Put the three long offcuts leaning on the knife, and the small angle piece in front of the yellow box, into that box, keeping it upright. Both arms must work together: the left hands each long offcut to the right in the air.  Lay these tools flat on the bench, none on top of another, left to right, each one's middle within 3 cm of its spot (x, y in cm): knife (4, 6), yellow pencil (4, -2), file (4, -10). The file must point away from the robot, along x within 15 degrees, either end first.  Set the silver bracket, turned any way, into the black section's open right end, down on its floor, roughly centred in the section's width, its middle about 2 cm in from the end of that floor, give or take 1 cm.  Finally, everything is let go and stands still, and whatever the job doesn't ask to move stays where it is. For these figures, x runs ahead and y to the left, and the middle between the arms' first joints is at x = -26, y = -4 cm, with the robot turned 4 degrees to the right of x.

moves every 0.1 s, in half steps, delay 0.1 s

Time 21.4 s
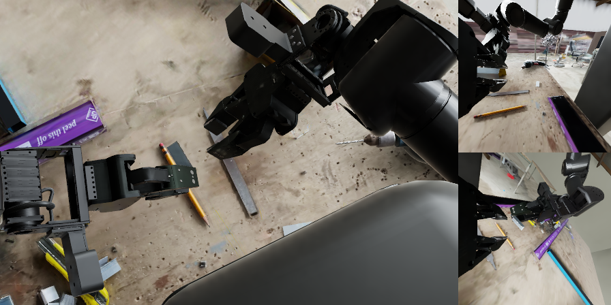C579 R494691294427553457491555583038e590653259 L487692282587548513453588490026e417632212

R488476509447540489500e451508498 L503492506504504497490
R488476509447540489500e445506499
R493472512447538489500
R491484509469522494500
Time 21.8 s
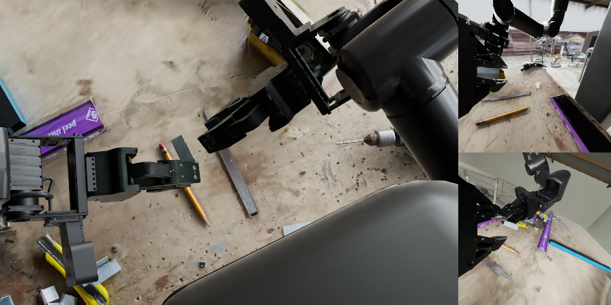C579 R492688294420544460517581556038e581655258 L488690283588547511454588494026e417632215

R501484510470520492500e540484547
R503482511466524490500e532486536
R503486511474518493500e520490522
R505488512484512496500e511494513
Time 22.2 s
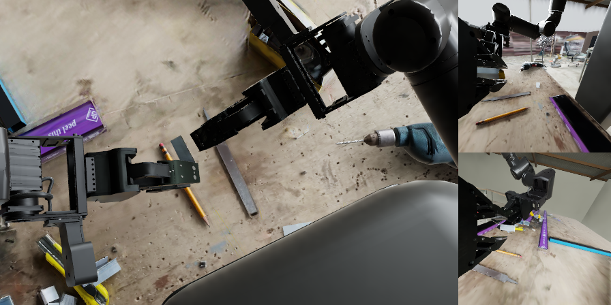C579 R490686294417541462525588540038e584653263 L488690283588547511454588494026e417632215

R503496511496504500500
R498498503
hold
hold
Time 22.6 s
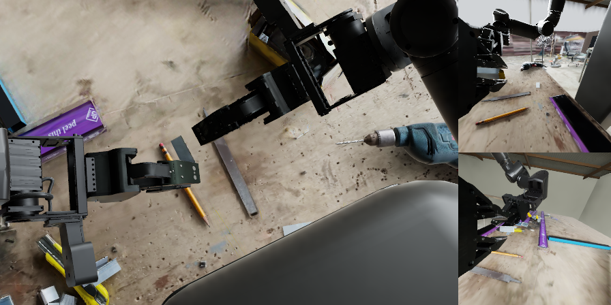C579 R491685295416540463527590535038e585653264 L488690283588547511454588494026e417632215

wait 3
R487508495502502497500
R475516491503504495500
R466516483
R462520481501502498500e504500500
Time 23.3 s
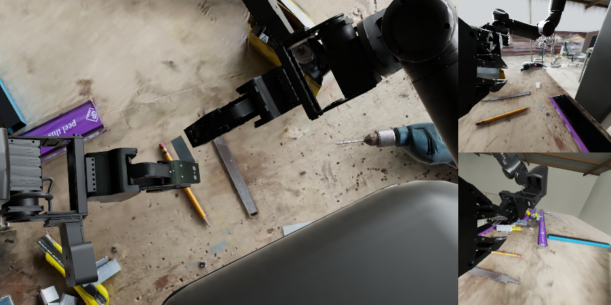C579 R488687295416542465530588536038e583653263 L488690283588547511454588494026e417632215

R469518483e513496510
R483516486
R488508493
R490506494
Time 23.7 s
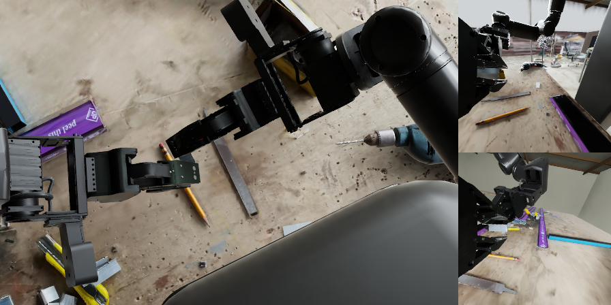C579 R482690292416543466531588536038e584653264 L488690283588547511454588494026e417632215

R493504496500500500461e523490520
R497502498500500500461e532488525
R505508498501498498473
R502502497500498500482
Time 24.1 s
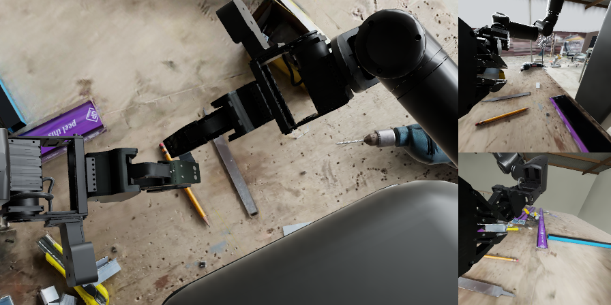C579 R481690292416543466531588536018e587652266 L488690283588546511454589495026e417632215

R501502498500500500482
R501502498500500500482
R501500498 L499500502499500502516
L499500502499500502516
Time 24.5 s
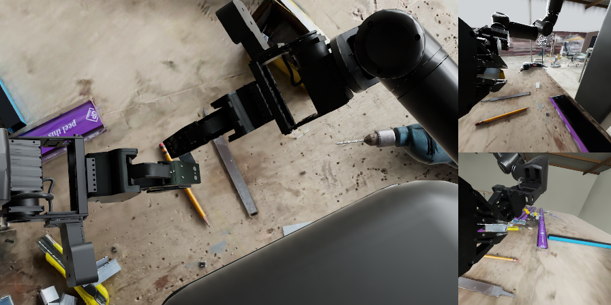C579 R481690292416543466531588536018e587652267 L488690283588547511454588494027e417632215

L499500502500500500513
hold
hold
hold
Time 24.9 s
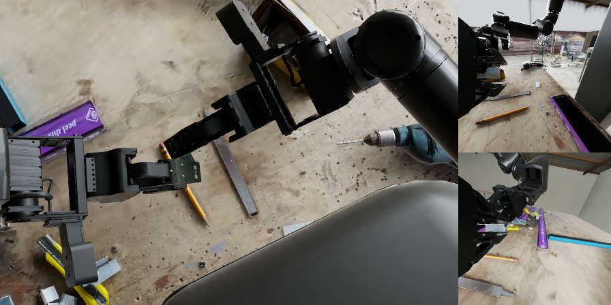C579 R481690291416543466531588536018e587652267 L488691283588547511453588494041e417632215

hold
R503500502 L474486497
R505498503 L449472492497496501500
R516500513515482494490 L450484491479474504500
R526502524529462489490e516454598 L471502486460458505500
R530502540538452485490e511434625 L482520474452452503500
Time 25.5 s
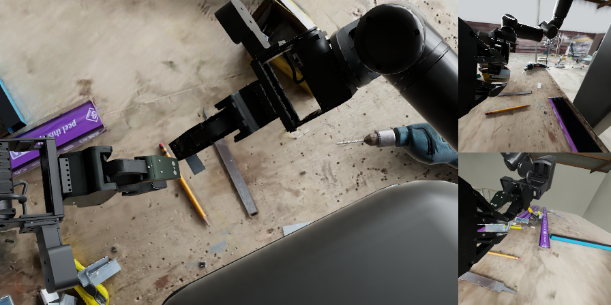C579 R483691292421547461529585543018e588649272 L481686282585549516454586480041e413629210

R535508540541448484490 L484522471451450505500
R536506538543446485490 L486522467451452505500
R536504538544446483490 L491518467452452503500
R533502539543446485490 L490516469452452503500
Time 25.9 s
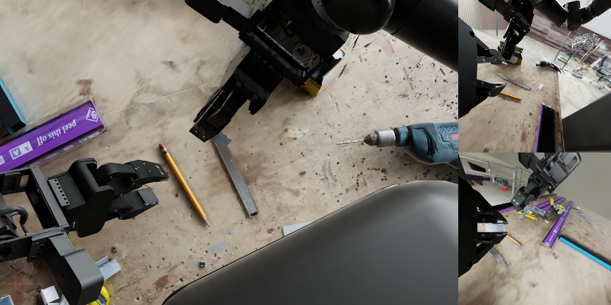C579 R491693299443567452515566573018e588636293 L476690279575560528467570437041e410627195

R533502539543446485490 L492512468454452504500
R535504540544446483490 L490512472454452504500
R536504538543446485490 L491510470452452503500
R536504538541448484490 L490510474454452504500
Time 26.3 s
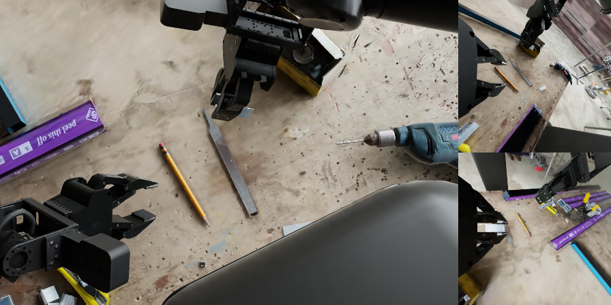C579 R498694307468585458489541591018e585622305 L473693275562572530495542410041e408623184

R538506539541448484490 L491508475454452504500
R535504540541446484490 L490510474457452508500
R538504539541446484490 L487512474460454510500
R538502539541446484490 L481526464470462525500
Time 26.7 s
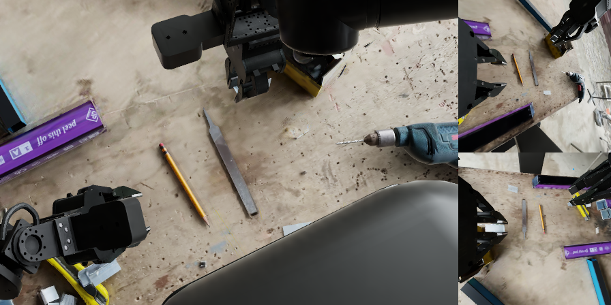C579 R505695314491597477458517589018e583611312 L469696270548585524528512405041e409624182

R539502538541448484490 L471540457477468537500
R538504542536454485490 L471550445484476549500
R537506544530460487490 L462560440488480559500
R540510556518476492490 L477552443490488547500
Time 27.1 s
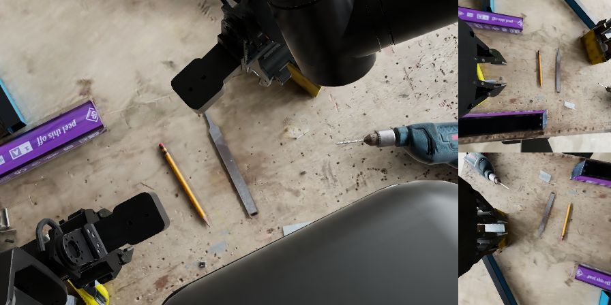C579 R512696322504600503430500571018e582602315 L459705261513597519547511413041e413630186

R542514565509488496490e529492498 L488540456492494535500
R537512564e528500495 L487522479496496520500
R529510543 L506512485495500504500
R513504521 L498502495
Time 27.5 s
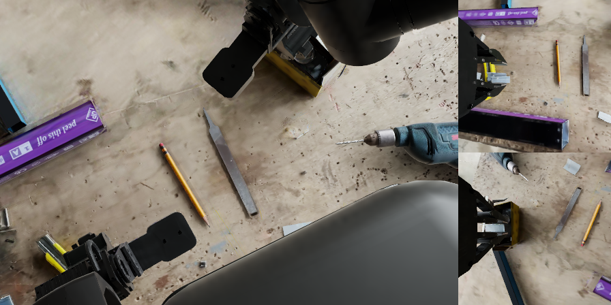C579 R519699333506599510424498565018e586599315 L457712255491598515548517414041e418636193

R506502510 L500502496
R500500504
R500498504
hold
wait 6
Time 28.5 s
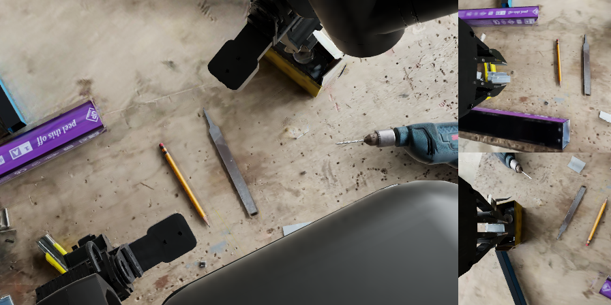C579 R520699335506599511424498565018e587599315 L457712254491599515549517414041e418636193

R501512503 L506508501495498497500
R503524504 L515516502490496494500
R505538503 L510524506494496494500
R505546503 L503530506
R505540503 L500530500
